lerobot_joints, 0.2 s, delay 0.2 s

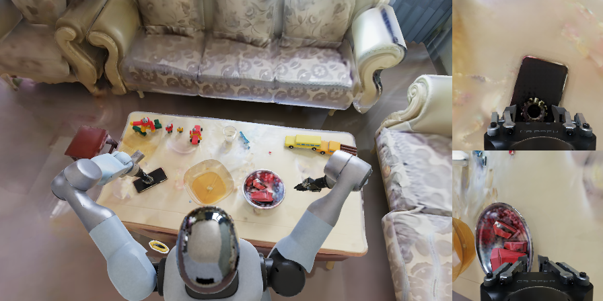R joints -115 -55 1 82 150 -28 -61, 418 -405 121, 17 58 -79, -22 -76 -61, 17. L joints -53 -53 138 -77 -98 15 25, 541 353 22, 18 -19 -96, -70 -71 0, 59. Camera -102 -27 1331, 53 -3 -85, -3 -100 1
{"right_j1.pos": -114.7, "right_j2.pos": -55.5, "right_j3.pos": 1.2, "right_j4.pos": 82.4, "right_j5.pos": 149.7, "right_j6.pos": -27.5, "right_j7.pos": -60.5, "right_grip.pos": 17, "left_j1.pos": -53.2, "left_j2.pos": -53.1, "left_j3.pos": 137.7, "left_j4.pos": -77.4, "left_j5.pos": -98.1, "left_j6.pos": 14.6, "left_j7.pos": 25.2, "left_grip.pos": 57}

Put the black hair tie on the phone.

{"right_j1.pos": -114.7, "right_j2.pos": -55.5, "right_j3.pos": 1.2, "right_j4.pos": 82.4, "right_j5.pos": 149.7, "right_j6.pos": -27.5, "right_j7.pos": -60.5, "right_grip.pos": 18, "left_j1.pos": -65.2, "left_j2.pos": -51.1, "left_j3.pos": 140.7, "left_j4.pos": -85.2, "left_j5.pos": -96.9, "left_j6.pos": 18.9, "left_j7.pos": 26.4, "left_grip.pos": 58}
